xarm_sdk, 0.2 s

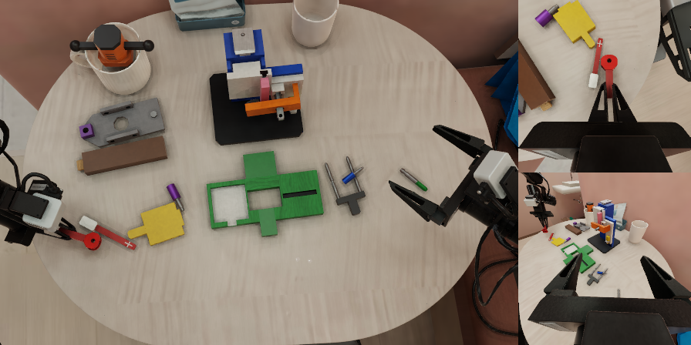R 361 -210 174, 66 73 -20, 74 -67 -1, 96. L 313 318 43, -28 -55 -78, -93 35 9, 10. Camera 159 26 910, 26 -1 -97, -6 -100 0
right.set_servo_cartesian([361.4, -209.8, 174.1, -177.4, -78.4, 45.2])
right.set_gripper_position(810)
left.set_servo_cartesian([313.1, 318.4, 43.4, 173.2, -38.0, -106.1])
left.set_gripper_position(86)

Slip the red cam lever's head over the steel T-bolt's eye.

right.set_servo_cartesian([361.4, -209.8, 174.2, -177.5, -78.4, 45.2])
right.set_gripper_position(814)
left.set_servo_cartesian([321.6, 278.9, 55.1, 166.5, -26.9, -98.6])
left.set_gripper_position(0)
